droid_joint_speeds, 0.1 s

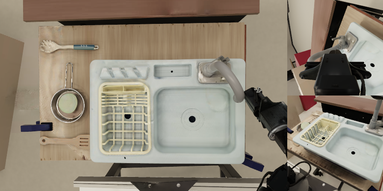R joints -47 4 11 53 64 0, 324 -187 225, 68 27 -68, -62 -26 -74, 0. Camera 347 -15 788, -3 7 -100, -5 -100 -7

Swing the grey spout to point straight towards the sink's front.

[0.13, -0.32, 0.41, 0.04, -0.30, 0.11, 1.00]
